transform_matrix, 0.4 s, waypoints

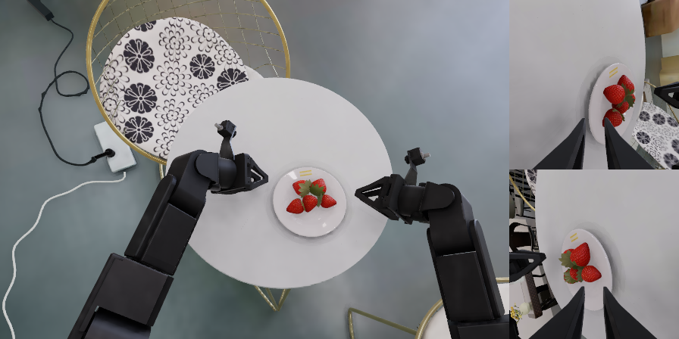R 467 -229 67, 39 64 -66, -17 -66 -73, 19. L 517 -23 57, 11 -75 -66, -17 -66 73, 19. Camera 192 30 851, 40 -5 -91, -6 -100 3
right matrix: 0.907 -0.170 0.386 0.467 -0.396 -0.657 0.641 -0.229 0.144 -0.734 -0.663 0.067; gripper: 0.019
left matrix: 0.979 -0.170 0.110 0.517 -0.031 -0.664 -0.747 -0.023 0.200 0.729 -0.655 0.057; gripper: 0.019

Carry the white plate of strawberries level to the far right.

right matrix: 0.907 -0.170 0.385 0.456 -0.394 -0.662 0.637 -0.238 0.147 -0.730 -0.668 0.061; gripper: 0.020
left matrix: 0.978 -0.182 0.105 0.514 -0.043 -0.663 -0.747 -0.027 0.206 0.726 -0.656 0.057; gripper: 0.020
